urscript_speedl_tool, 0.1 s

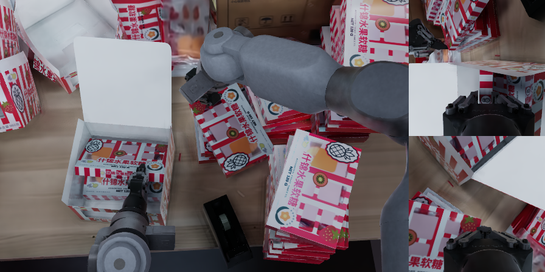R -27 1069 548, -24 95 19, -66 -31 69, 0. L -138 1060 361, 2 62 79, -5 79 -61, 24. Camera 1191, 0 92 39, 100 0 0

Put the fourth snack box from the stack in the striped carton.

speedl(in_tool([0.000, 0.000, 0.000, 0.00, 0.00, 0.00]), a=5) # right
rq_move(255) # right
speedl(in_tool([0.000, 0.000, 0.000, 0.00, 0.00, 0.00]), a=5) # left
rq_move(230) # left
